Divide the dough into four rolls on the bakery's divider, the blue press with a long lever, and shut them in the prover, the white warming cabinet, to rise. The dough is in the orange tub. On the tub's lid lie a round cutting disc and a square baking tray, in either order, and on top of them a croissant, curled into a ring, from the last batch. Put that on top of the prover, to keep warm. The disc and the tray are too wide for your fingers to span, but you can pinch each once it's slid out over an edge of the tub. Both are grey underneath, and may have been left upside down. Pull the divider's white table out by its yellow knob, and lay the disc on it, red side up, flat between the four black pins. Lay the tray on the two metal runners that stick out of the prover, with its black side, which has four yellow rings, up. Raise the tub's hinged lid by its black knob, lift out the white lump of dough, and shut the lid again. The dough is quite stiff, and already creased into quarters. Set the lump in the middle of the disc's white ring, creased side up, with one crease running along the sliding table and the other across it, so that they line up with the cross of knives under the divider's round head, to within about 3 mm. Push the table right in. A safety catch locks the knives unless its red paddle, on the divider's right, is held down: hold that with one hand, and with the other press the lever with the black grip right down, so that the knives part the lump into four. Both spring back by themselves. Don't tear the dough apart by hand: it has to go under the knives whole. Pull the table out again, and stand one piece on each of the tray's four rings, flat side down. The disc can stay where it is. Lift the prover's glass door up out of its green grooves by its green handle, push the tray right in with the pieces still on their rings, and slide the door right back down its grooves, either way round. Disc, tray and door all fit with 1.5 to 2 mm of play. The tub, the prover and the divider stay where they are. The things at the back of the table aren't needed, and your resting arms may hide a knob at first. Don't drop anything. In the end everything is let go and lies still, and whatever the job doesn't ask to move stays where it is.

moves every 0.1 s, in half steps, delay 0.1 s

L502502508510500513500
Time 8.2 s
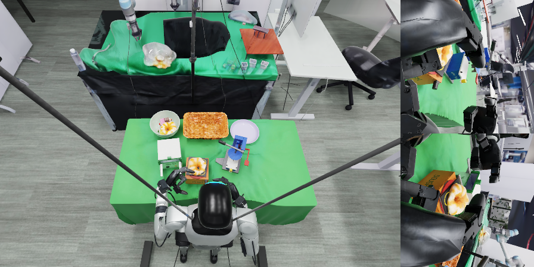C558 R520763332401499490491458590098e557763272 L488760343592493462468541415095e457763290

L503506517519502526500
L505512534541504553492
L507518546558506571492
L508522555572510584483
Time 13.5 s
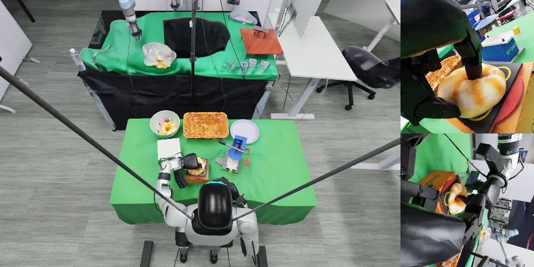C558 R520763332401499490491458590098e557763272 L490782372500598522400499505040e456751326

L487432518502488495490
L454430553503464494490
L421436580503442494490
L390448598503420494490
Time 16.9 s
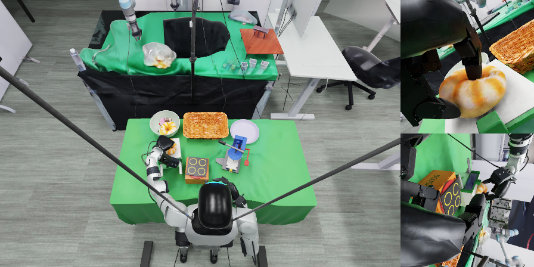C558 R520763332401499490491458590098e557763272 L454772396486598516431502428045e452742330

L503510496497502502515
L501506497498502501510
L501504497498500501508
L502502499500500500507
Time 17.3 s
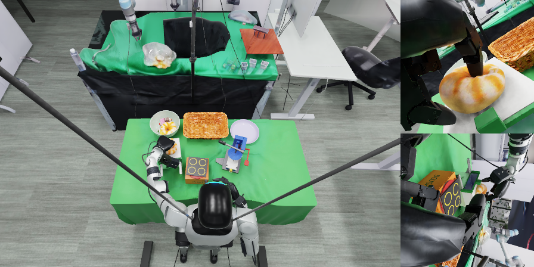C558 R520763332401499490491458590098e557763272 L454773396486598515430501428057e452742330

L500500500500500500506
L500500500500500500505
L500502500500500500505
R508506514506502485500 L500486500500500500505
R517512527509504470500 L501470497500500500505
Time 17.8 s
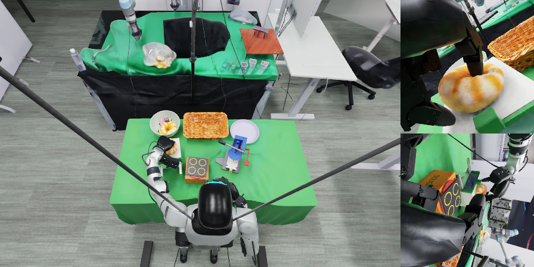C558 R520763333400500490491458590098e558763274 L454773396485598515430500428058e451742330

R529522548516506446480 L504446495502500499505
R537528559519508432480 L505428497
R543532570521510422467 L505438497
R547532572522512419475 L503452498
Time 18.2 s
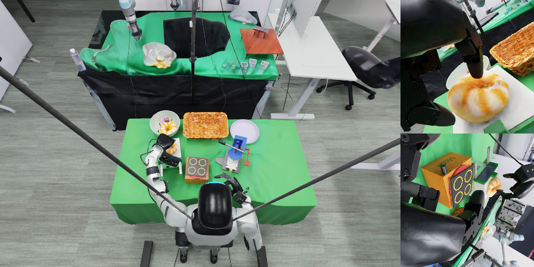C558 R524767341405531493479454586081e563764279 L455766395485598514431500428059e451742330

R551532575521512418465 L502468499
R553532576519514419474 L500480500
R562534582517516411474 L501488502
R569534587517518403483 L499492503
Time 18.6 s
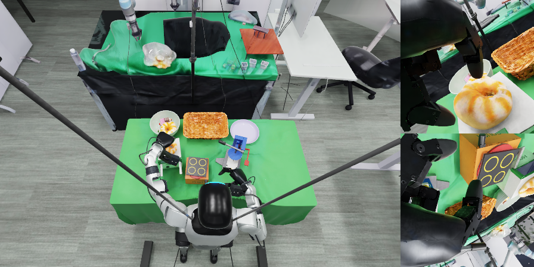C558 R532773353431572503461459582043e569763289 L455762395485598514431500428059e451741330

R570532585517520406491 L498492501
R569530578513522413500 L500492500
R556522560511518434500 L501494502
R546512545510514451500 L501496502
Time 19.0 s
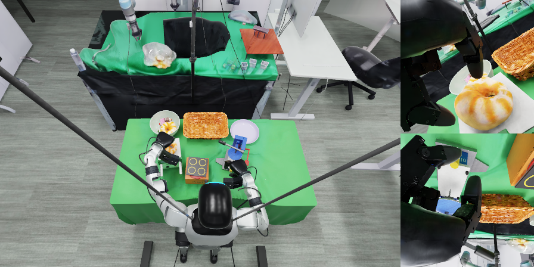C558 R542779366477596514450476583031e572761299 L455761395485598515430501428059e451741330

R531504526506510474500
R519496517504506486500
R513492511504506495500
R511488512505504497500
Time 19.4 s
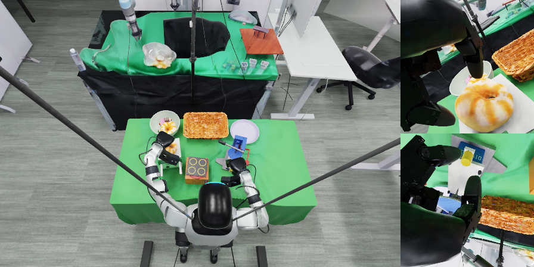C558 R545781369493598516449483584031e572760302 L455760395485598515430501428059e451741330

R511488512505504497500
R510488513505504497500
R510490510
R508494507
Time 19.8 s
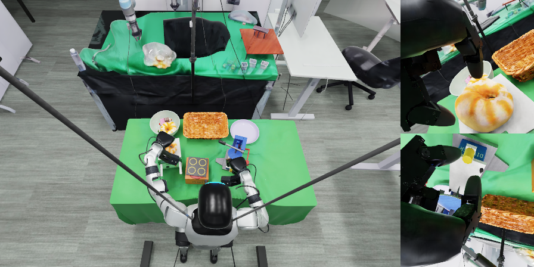C558 R546781370494598517450482584031e572760302 L455760395486598515430501428059e451741330

R504496503
hold
hold
hold
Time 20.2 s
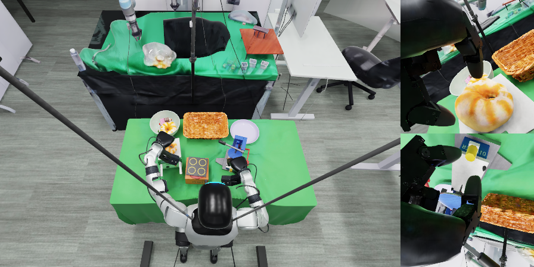C558 R546780370495598518451482585031e572760302 L455761395486598515430501428059e451741330

hold
R501514502
R502530503
R502540503
R497542499
R495536498
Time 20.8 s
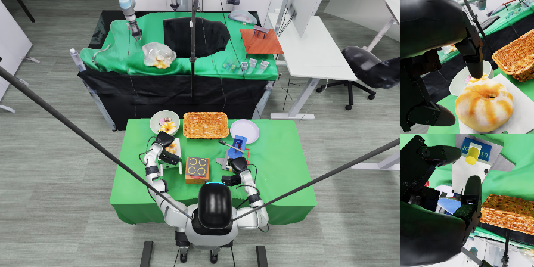C558 R547784371496598519451481585031e572760302 L455761395486598515430501428059e451741330

R495530498
R495520496
R495512496
R495506496499498503478
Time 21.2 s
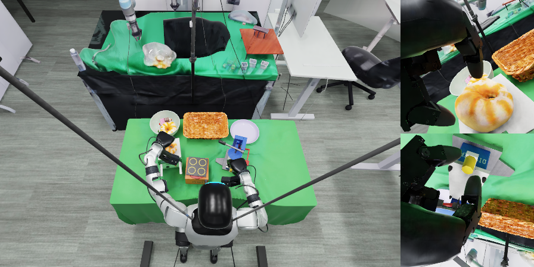C558 R547788372496598519451481585031e571761302 L455761395486598515430501428059e451741330

R495506496497498504478
R495506496497498502486
R496506497
R490506478496498505500
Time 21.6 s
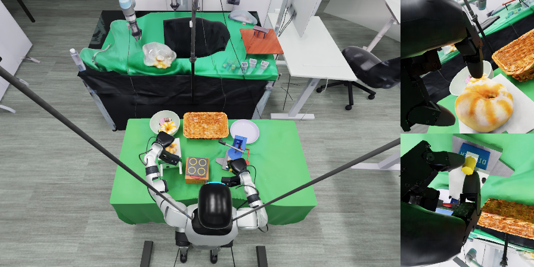C558 R547788371496598519451482585015e571761302 L455761395486598515430501428059e451741330

R485506460490498508500
R477504437484496513504
R474504425477496517500
R472504417477494520500
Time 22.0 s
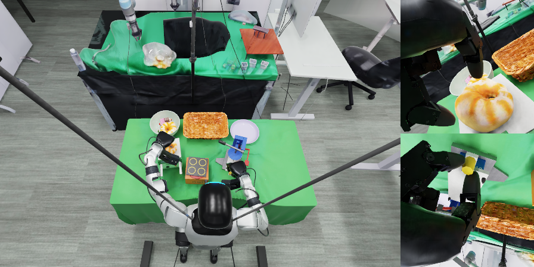C558 R546788365492599515451483585015e571761297 L455761395486598515430501428059e451741330

R471504415477494520500
R472502422477496517500
R474502428477496517500
R480502443482496512500
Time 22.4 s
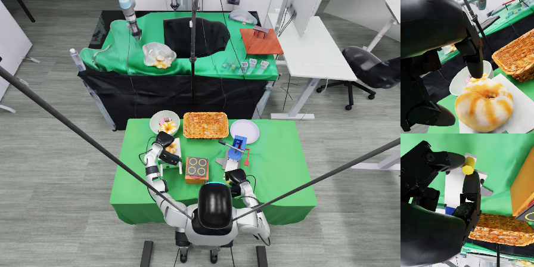C558 R542788352482598503451488586014e571761288 L455761395486598515430501428059e451741330

R483502457487496510500
R487502468490498508500
R486502471490498508500
R490502478492498507500
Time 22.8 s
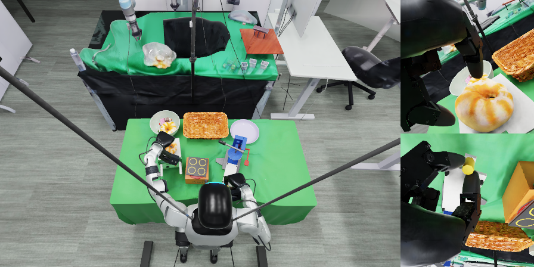C558 R540788346478597497450491586014e571761284 L455761395485598515430501428059e451741330

R492502486494498506500
R492502490496498505500
R492502490
R494502490
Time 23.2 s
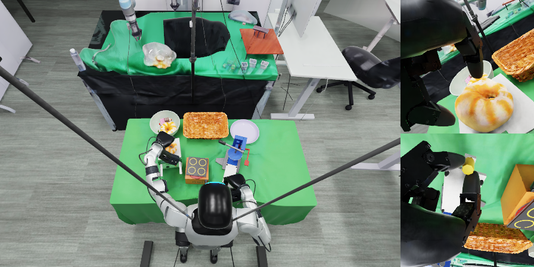C558 R539788345477597496450492586014e571761283 L455761395485598515430501428059e451741330

R492502490
R493502492
R494502494
R494502494
R494502494499498503523 L519508494496508505496
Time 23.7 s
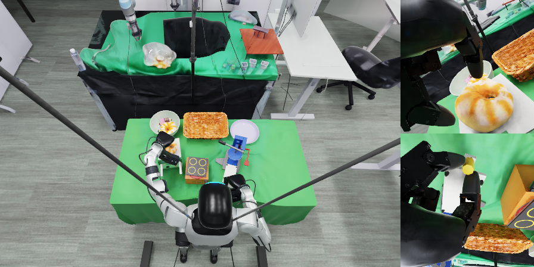C558 R539788344476597496451492587014e571761283 L455761395485598515430501428059e451741330

R494502494497498504523 L539516488493518508500
R498484497498498501515 L564526478490528510481
R505464504499500498511 L580536471487532510482
R508452507503502498508 L590542468488530502466
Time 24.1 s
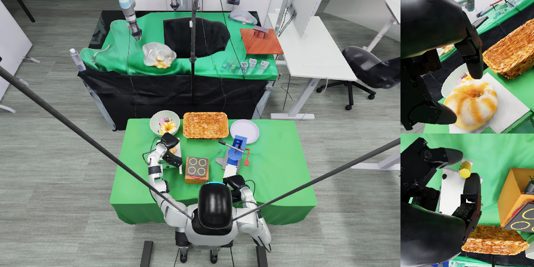C558 R538787343475596493449493586024e571761283 L462764393482598513424494436051e453743330

R509454509503502498506 L591542470489526497473
R508472507502502499505 L594546468490522490464
R506486506502502499505 L598548466488518486474
R505496504502502499505 L600550462488512482487
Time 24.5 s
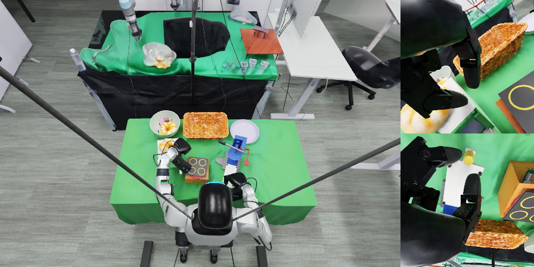C558 R539780344475597493449493586026e572760284 L478772387486599508414492449009e458749329

R503496505502502499505 L602550462488508479500
R505498504502502499505 L581538469492504482500
R505498504 L559526479495502487500
R503498505 L530514488499502494500
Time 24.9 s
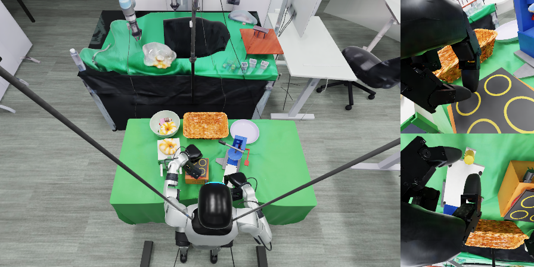C558 R539780344475597493450493586027e572760284 L494780381498600501412499453000e465755326

R502498503 L514508492
L506504494
L504502495
L504502495
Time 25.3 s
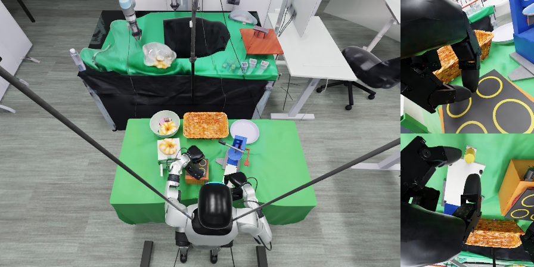C558 R539780344475597494450492586027e572760284 L497781380500600501411501453000e466756325

L504502495
L505502497
L503502498
hold
hold
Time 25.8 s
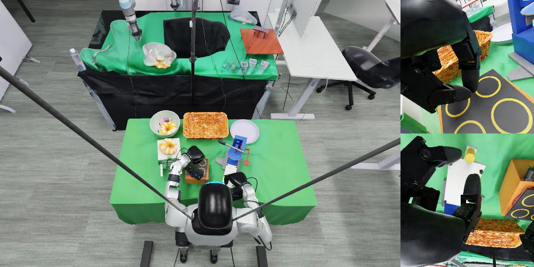C558 R540780344475597494450492586027e572760284 L497781380500600501411501454000e466756325

hold
L502512499
L501524497497500499500
L501532497
L499532498
L500526500
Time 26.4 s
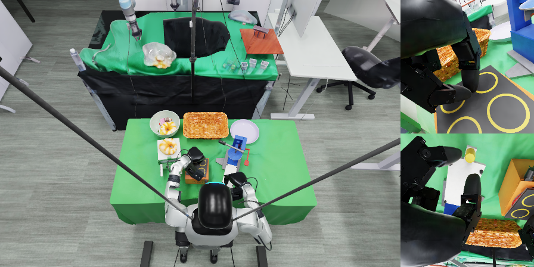C558 R540780344475597494450492586027e572760284 L498784380501600501411501454000e466757325

L500522500
L498514501
L497508499
L496508497
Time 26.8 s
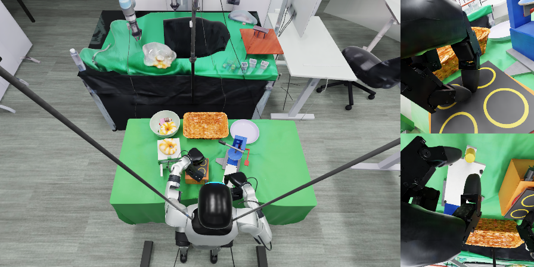C558 R540780344475597494450492586027e572760284 L498787380502600501411502454000e466757325

L496508497
L496508489
L496508480
L496508468
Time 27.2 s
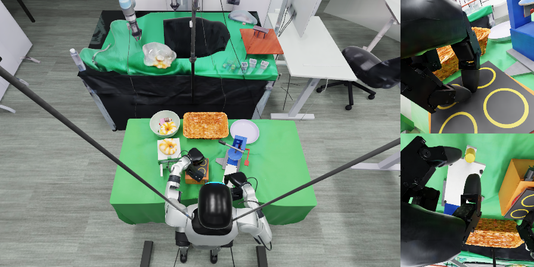C558 R540780344475597494450492586027e572760284 L498787380502600502411503454000e466757324

L497506461
L496506456
L497506454
L498506451
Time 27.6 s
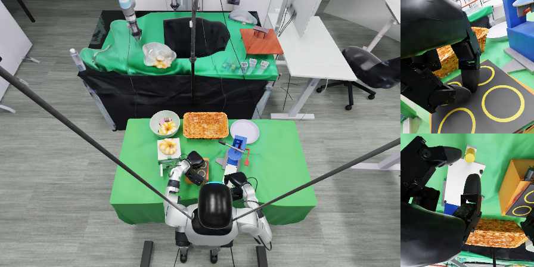C558 R540780344475597494450492586027e572760284 L497787374502600503412503453000e465760319

L497506449
L498506451
L498506455
L499506469
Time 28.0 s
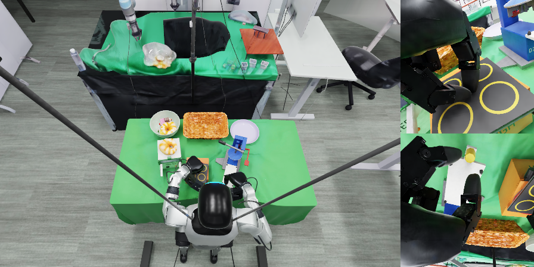C558 R540780344475597494450492586027e572760284 L497787367502600502412503453000e464763312

L499506482
L501508490
L501508493
L500508491
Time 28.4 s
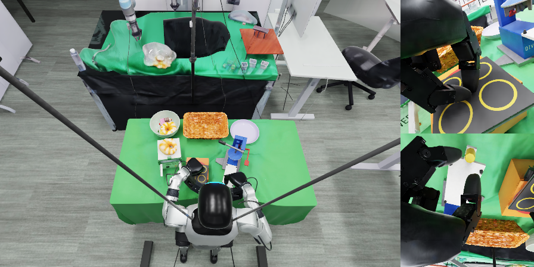C558 R540780344475597494450492586027e572760284 L497787365501600502412502453000e464764310

L500508491
L501506493
L501506493
L499506494
R514488504509498500500 L500484496
R526476506516496500500 L500464496
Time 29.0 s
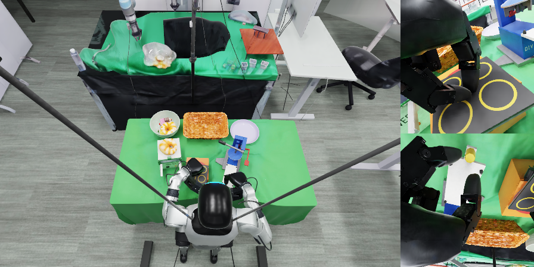C558 R540780344475597495450492586027e573759284 L497787364501600501412502453000e464764310

R552448508533492502500 L507454496506512510500
R570428511545488503500 L516446500516524516500
R575420511548490503500 L531460494529552536514
R570422511546494504500 L542476486536572549511
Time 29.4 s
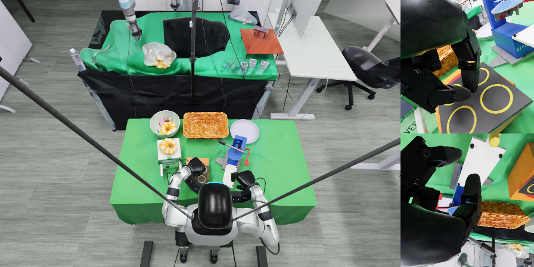C558 R550772346477596513445476580027e578754280 L498781362492600504407494463000e464763312

R552440508535498506500 L547490478544588554517
R541456504525500504500 L550498475545594553515
R524476503514502504500 L549504468544602546521
R514490501 L546506463542604543517
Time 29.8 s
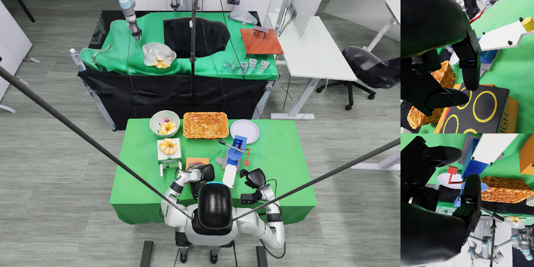C558 R558762348475592532444460572027e581750277 L507780358474589537406468510010e463759320

R507498501 L532514459538606543522
R504500500 L522518458533606543519
R504500500 L498524467530604550515
R503500498 L483526473527602553511
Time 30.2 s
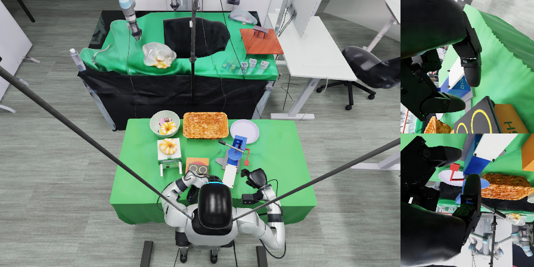C558 R559761348475591534444458572027e582750277 L513782350488572569440440553025e463754327

L466526492525588553508e488430552
L461526503523574549507e490416556
L467522511517552534506
L479518512513536523506
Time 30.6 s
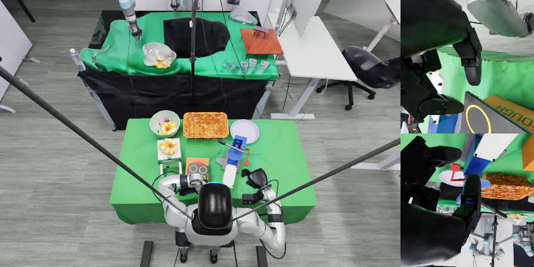C558 R559761348475591533445458572027e582749277 L506787348509560580499420560030e462742336

L490510510508518510505
L499500510504506503505
L502496512503500498505
L504490516505498497505
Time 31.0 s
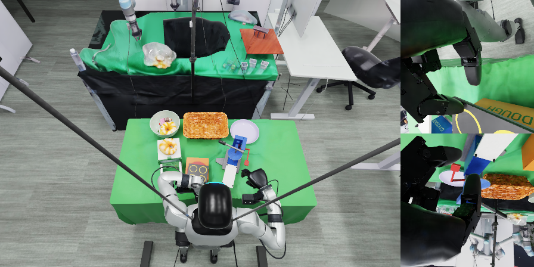C558 R559761348475591533445458572027e582749277 L504790347512559580509420559031e463737339

L505490518505498497505
L505490518505498497505
L506492515
L505494509
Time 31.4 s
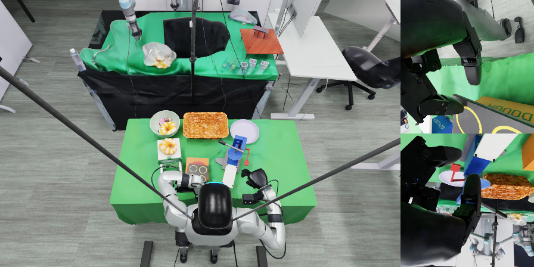C558 R559761348475591533445458572027e582749277 L504789348512559580509419558031e463736339

L503496505
hold
hold
hold
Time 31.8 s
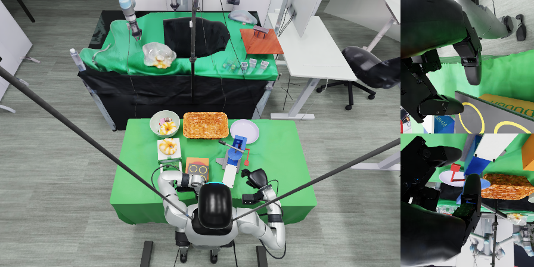C558 R559761348475591533445458572027e582749277 L505789349512558581508418557031e463736339

hold
L501500502
L500500504
L501498511501500497500
L502500512
L500502516
L501504518e511470512
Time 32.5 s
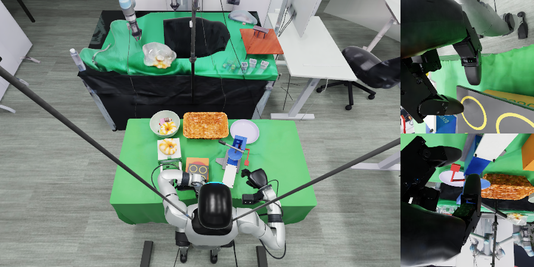C558 R559761348475591533445458572027e582749277 L505788351513557581507418557031e463733340

L501504518e514470513
L499506514
L499508503
L498504501
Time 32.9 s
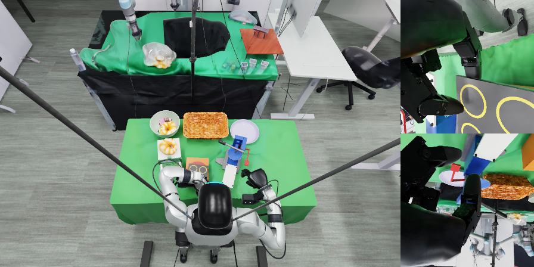C558 R559761348475591533445458572027e582749277 L506788355513556582507417556031e465729342

L499502498500498500467
L499502498501498502467
L499502498501500502479e510480506
L497504495497500502490e511476508
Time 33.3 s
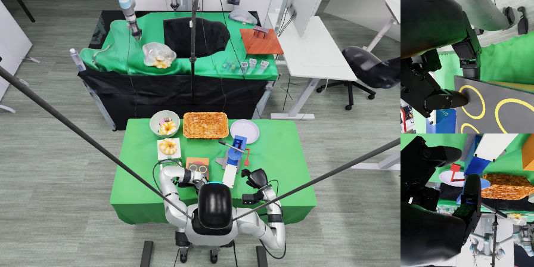C558 R559761348475591533445458572027e582749277 L506788355513555582507417555013e465729342

L497506495496500500491
L498508492496498500491
L498506492
L496506493
